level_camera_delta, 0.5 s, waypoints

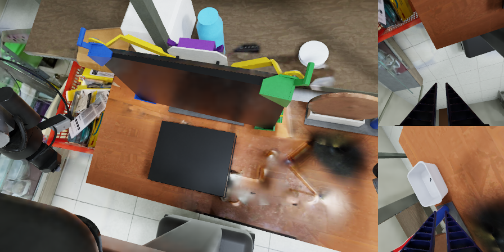R 416 765 131, 44 82 37, -60 57 -56, 17. L -508 638 71, -14 97 -22, 84 0 -54, 17. Camera 854, -19 95 25, 98 20 0

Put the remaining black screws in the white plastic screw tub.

R312525430470459517501 L500500500500500500501
